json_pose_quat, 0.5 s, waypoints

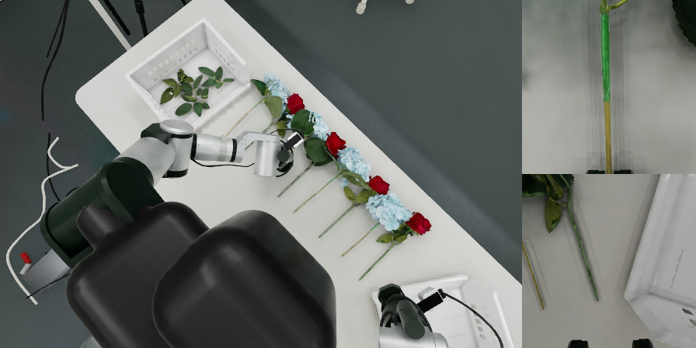R 281 -371 219, 33 -9 -94, -27 -96 0, 23. L 380 152 29, 31 -2 -95, -7 -100 0, 3. Camera 153 20 1056, 13 13 -98, 72 -69 0
{"right": {"position": [0.281, -0.371, 0.219], "rotation": [0.024, 0.976, -0.134, 0.172], "gripper": 0.023}, "left": {"position": [0.380, 0.152, 0.029], "rotation": [0.003, 0.987, -0.033, 0.157], "gripper": 0.003}}

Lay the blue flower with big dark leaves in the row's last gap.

{"right": {"gripper": 0.024}, "left": {"position": [0.379, 0.149, 0.022], "rotation": [0.005, 0.987, -0.037, 0.157], "gripper": 0.000}}
